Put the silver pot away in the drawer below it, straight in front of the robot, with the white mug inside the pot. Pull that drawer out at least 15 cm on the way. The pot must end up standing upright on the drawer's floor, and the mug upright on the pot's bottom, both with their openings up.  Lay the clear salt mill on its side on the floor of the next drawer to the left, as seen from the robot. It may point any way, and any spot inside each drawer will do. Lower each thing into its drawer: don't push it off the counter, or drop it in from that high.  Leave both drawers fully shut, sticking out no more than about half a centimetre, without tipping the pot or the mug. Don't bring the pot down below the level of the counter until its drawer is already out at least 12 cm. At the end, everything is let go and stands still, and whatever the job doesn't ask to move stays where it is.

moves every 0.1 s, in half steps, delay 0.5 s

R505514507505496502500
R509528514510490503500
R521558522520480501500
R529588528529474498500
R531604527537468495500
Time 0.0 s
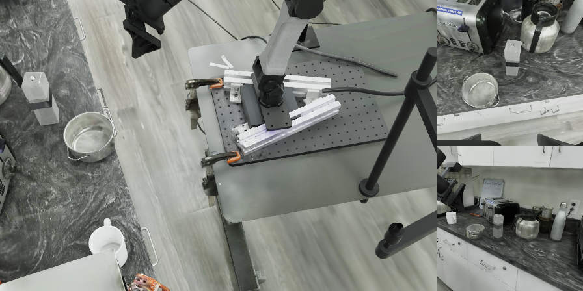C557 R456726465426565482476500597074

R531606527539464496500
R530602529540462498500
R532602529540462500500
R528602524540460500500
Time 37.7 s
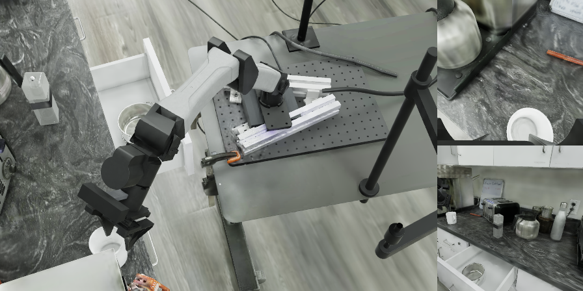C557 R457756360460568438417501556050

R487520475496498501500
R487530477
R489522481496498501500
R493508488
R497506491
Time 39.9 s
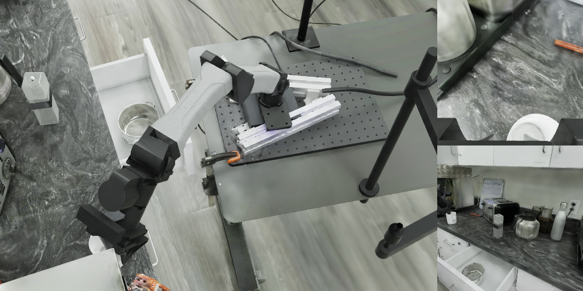C557 R454769356461570440417501556037

R499492498
R500494500
R500494500
R500494500
R498494501
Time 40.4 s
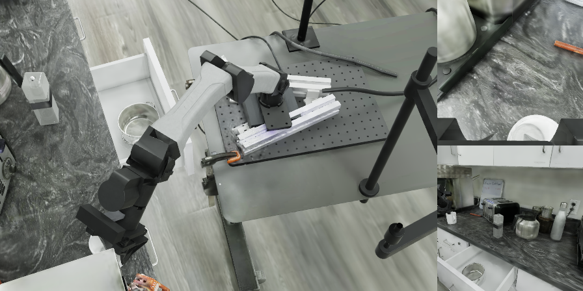C557 R454769356461569439417501556037

R498494501
R498494501
R498494501
R498494501
R500494500
R500494500
R500494500
R500494500
R500494500499500503463
R500494500499500503463
R501496502500502500479
R501500504502502499492
R501500504502500499492
R501500504502500499492
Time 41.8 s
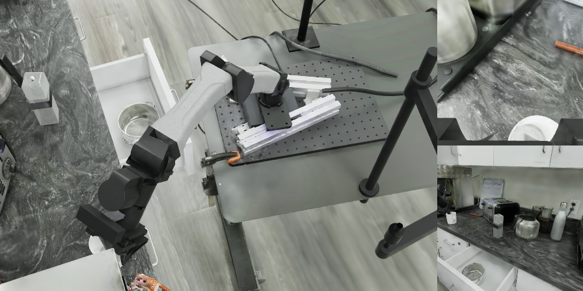C557 R454768356461569439417502555021

R503452514497502503492
R505404526493504505492
R498410552493508505492
R485420565490512508493
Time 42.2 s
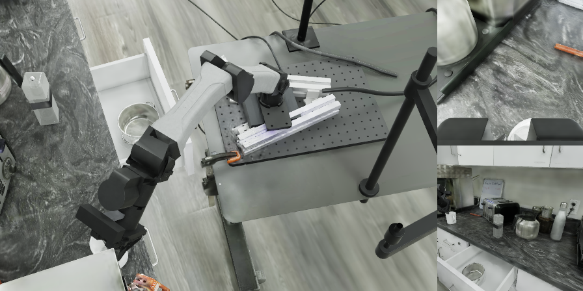C557 R454768355460568438417502555008

R478440580490516508493
R474464574495516504493
R476484579499516503493
R483492583499516503493
R491490591497518503493
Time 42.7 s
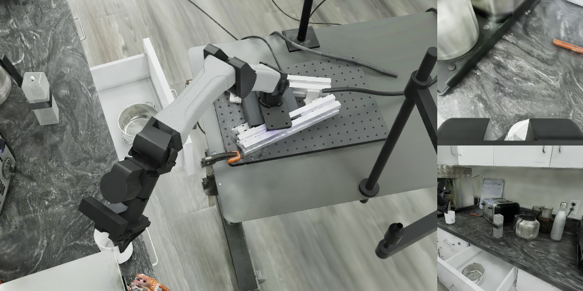C557 R457761362460569439417502556007

R488478594496518506493
R484472595494520507493
R484474595494520507493
R486480595496520506493
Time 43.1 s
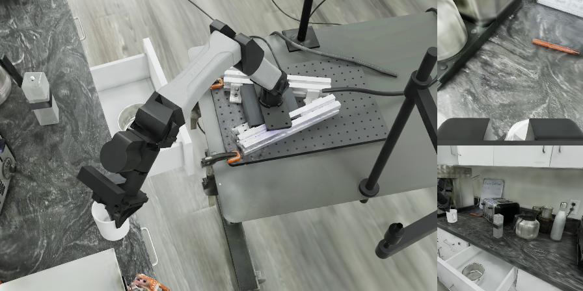C557 R455761375457570443421502562007

R488486596498518505493
R489490591498516505493
R489490591498516505493
R491490591498514505493
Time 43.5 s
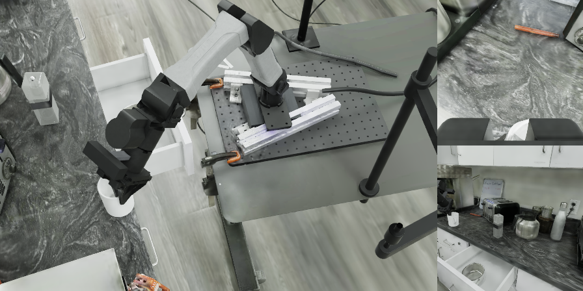C557 R454760388452569445426502567007

R494490588498512505493
R494490588498512505493
R494490588498512505493
R494492588498510505493
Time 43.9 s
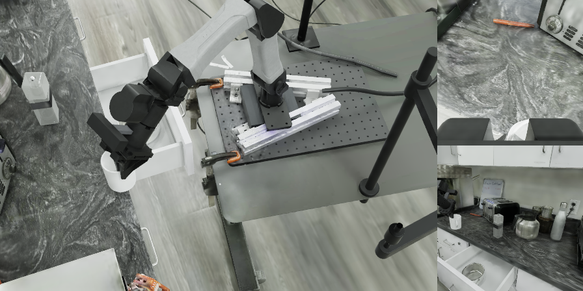C557 R453760403448569449432502573007

R494494588498510505493
R494496588498510505493
R495498585500510504493
R498498586500510504493
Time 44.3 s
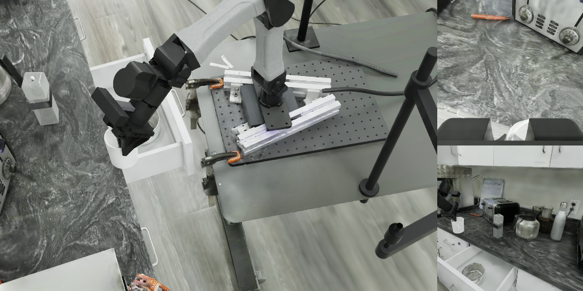C557 R453759418443569455439502579007

R499500585501510502493
R502502587501508502493
R504502558
R507506559502504499493
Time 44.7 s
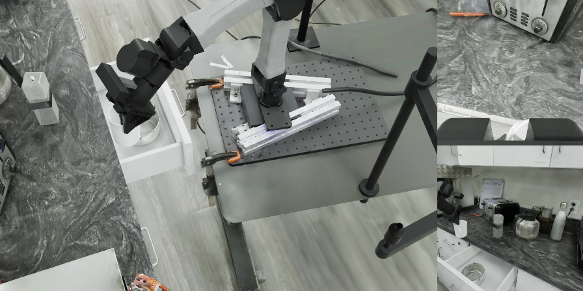C557 R452759433439568459446503584007

R507508566502506499493
R505510583502508499493
R498518588501510502493
R494526583502508506493
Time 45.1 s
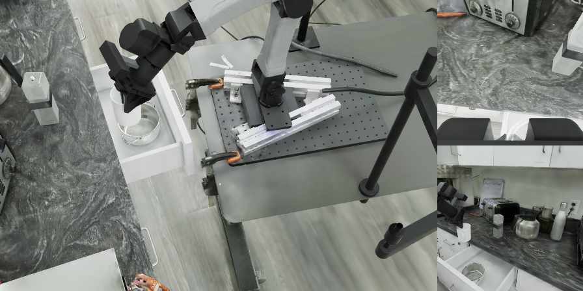C557 R451759447436568464453502588007

R492532571500506506493
R496552542501502504493
R500568517500498500493
R505584502500496496493
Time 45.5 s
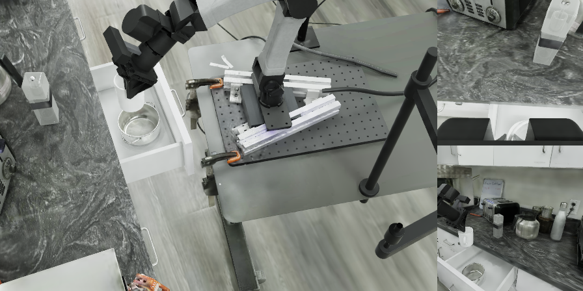C557 R451760459434568469459502591007

R505574502500496494493
R504580505502498493493
R502578506
R502576506
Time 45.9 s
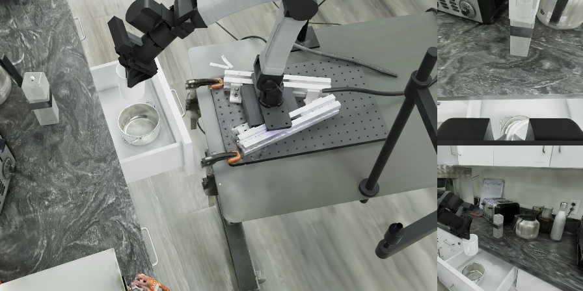C557 R450768467431566472463501593007

R507570506502500493493
R505560507
R503544508
R503538508
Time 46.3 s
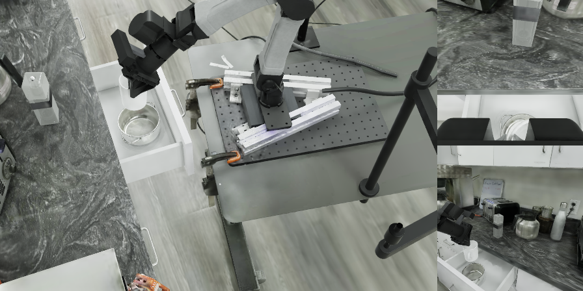C557 R449777467431566471462501593007

R502536506
R502538506
R505540507
R507538506
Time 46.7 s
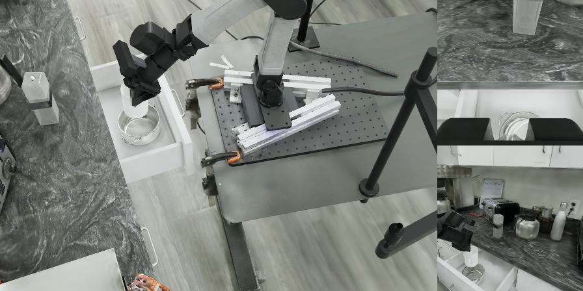C557 R450785467432567471462502593007

R507538506
R505532507
R505526507
R505522507
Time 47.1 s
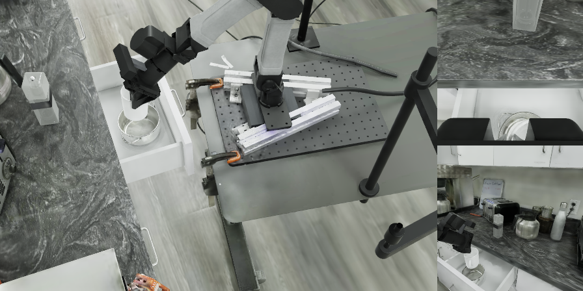C557 R449788467432567471462502593007

R502520506
R502520506
R505520507
R507516506
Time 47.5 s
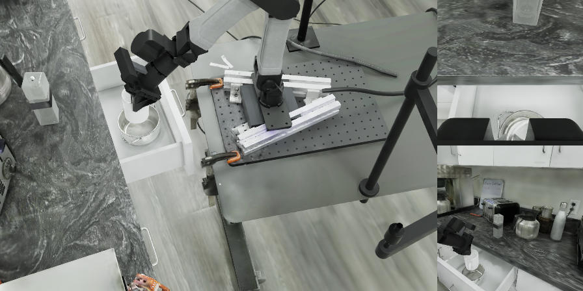C557 R450790467432567471462502593007

R503510503
hold
hold
hold
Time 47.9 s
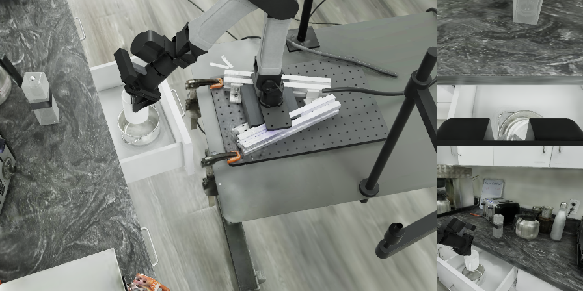C557 R450791467432568471462502593007

hold
R509528501499498496493
R518558502499498492493
R522562502500500489493
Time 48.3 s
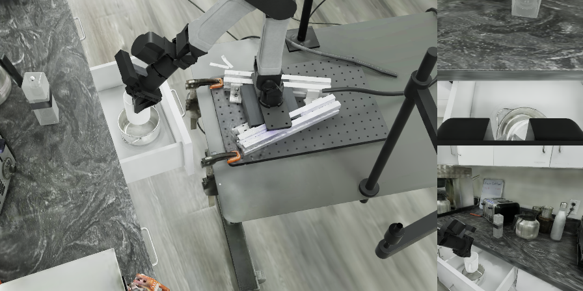C557 R450792468433568471462502593007

R517558489501498491493
R502544476
R492542471
R498546471
R504536482502502495493
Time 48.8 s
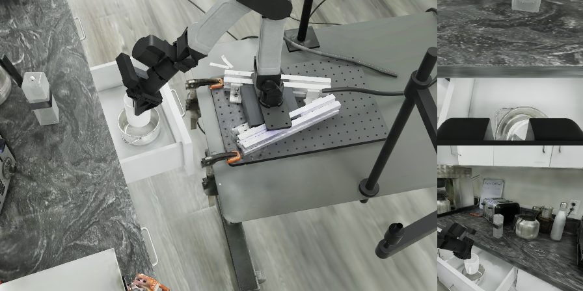C557 R452800468435571471462503592007

R503530490502504495493
R500524494503506497493
R502526495501506497493
R497514497
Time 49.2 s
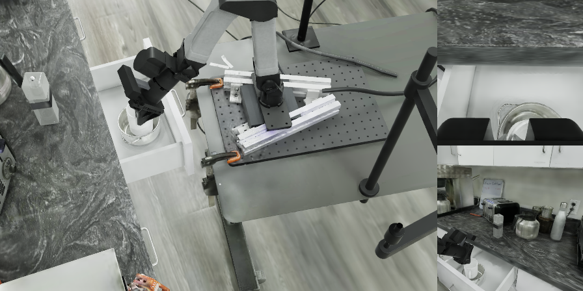C557 R451806465435569469459503591007

R492506501501504502493
R486502503501504504493
R482502504500504504493
R482500504
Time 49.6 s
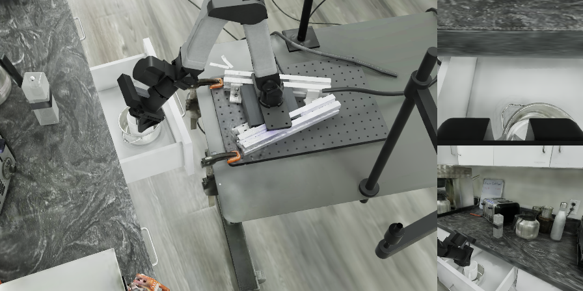C557 R451811464436570470460503592007

R487502505
R487502505
R489502504
R489502504
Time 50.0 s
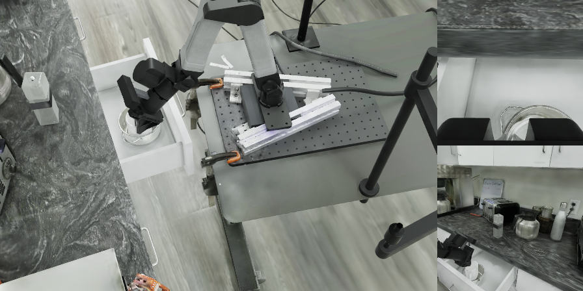C557 R449811464434569469460502592007

R489502504
R489502504
R491502503
R497500503
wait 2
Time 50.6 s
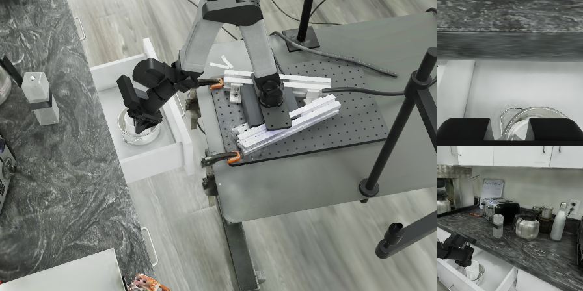C557 R449811464433568469460502592007

hold
hold
hold
R501500502500502500518
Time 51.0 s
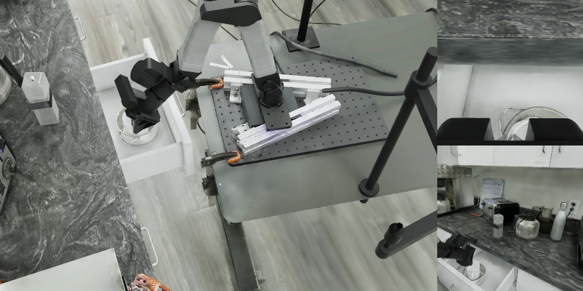C557 R447811464433568470460502592007

R501500502501502502518
R501500502500502500516
hold
hold
hold
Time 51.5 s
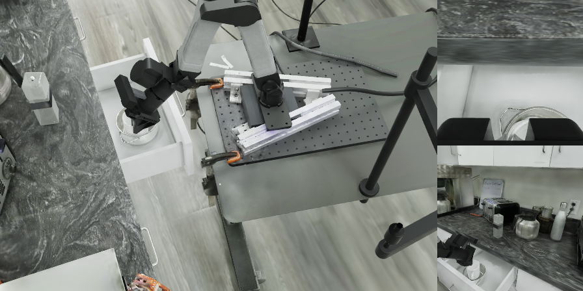C557 R447811464433568470460502592017

hold
R497476497
R492454495
R485418495500498506500
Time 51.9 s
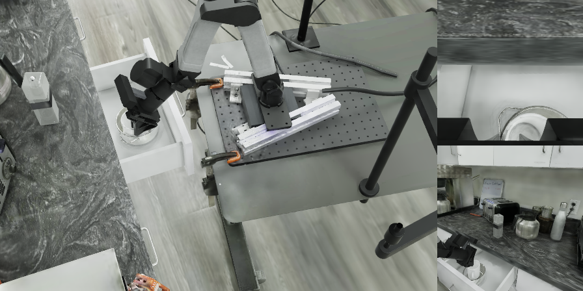C557 R447811464433568470461502592025

R475386494499498515500
R476368486507484519506
R479366478516470520506
R482374481525458521500
R485382482529452521500
R497400486531450521494
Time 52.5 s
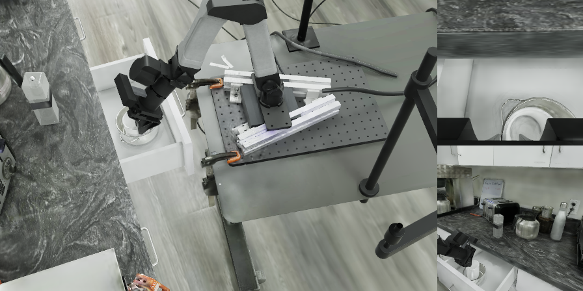C557 R450806465438573471462504592025

R507412489533448520494
R530446495531450516494
R546472498530452512500
R549490499524460508500
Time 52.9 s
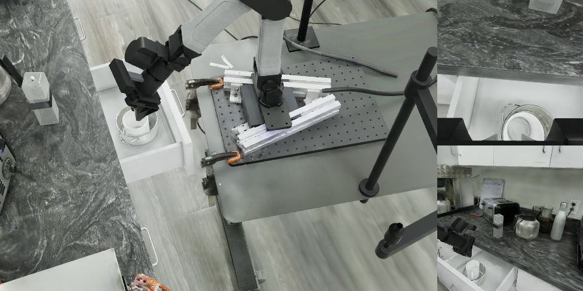C557 R451789465441575471448493585029

R568506505527458505500
R576512510532456505500
R583506512534452507493
R579502512535450508493
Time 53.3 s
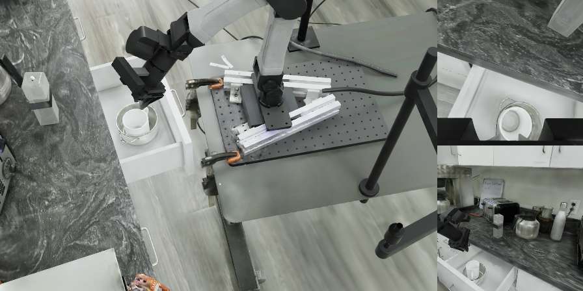C557 R455782466444577470434480573018

R578504514536450510494
R578508516536450510500
R576514515536450510500
R569518515535450508500
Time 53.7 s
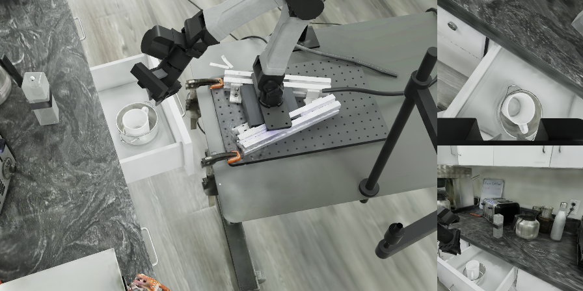C557 R468783469450582471422472556015

R560530512537450508500
R551540511537450508500
R534562507536450506500
R519576506536450506500
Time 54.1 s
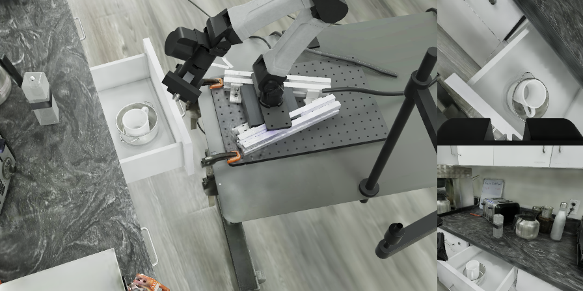C557 R481784472454585474413462532007

R510586505536452506492
R512588504536454504492
R514572503530462500500
R499558498523470500500
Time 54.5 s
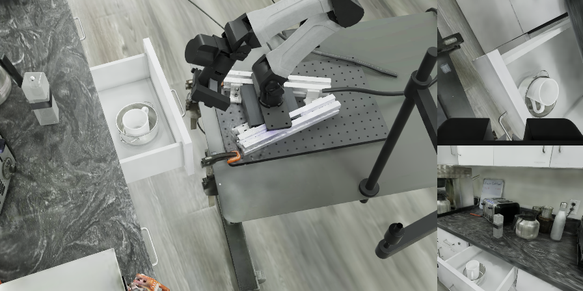C557 R490790475457587478410457505007

R484546491518474502500
R486540490515478501500
R491526493512484498500
R490510491506490500500
